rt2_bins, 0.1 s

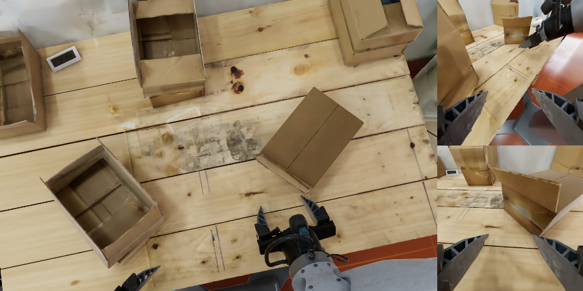R 258 -129 30, 79 4 -61, 5 -100 0, 78. L 153 101 52, 53 -58 -62, -74 -68 1, 78. Camera 147 19 1071, 23 -5 -97, -20 -98 0

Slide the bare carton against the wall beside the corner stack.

0 130 126 127 128 128 126 0 126 139 127 128 129 126 0
